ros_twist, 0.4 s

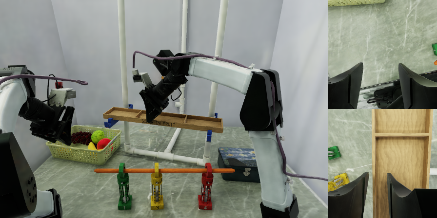R 297 60 260, 18 67 -72, 97 -23 3, 26. L 173 332 230, 65 -16 -74, -24 -97 0, 52. Camera -321 -11 520, 94 3 -35, 3 -100 0

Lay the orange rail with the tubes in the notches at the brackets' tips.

right_twist: {linear: {x: -0.018, y: -0.044, z: 0.104}, angular: {x: 0.01, y: -0.03, z: 0.02}}
right_gripper: {position: 0.026}
left_twist: {linear: {x: 0.000, y: 0.000, z: 0.000}, angular: {x: 0.00, y: 0.00, z: 0.00}}
left_gripper: {position: 0.052}
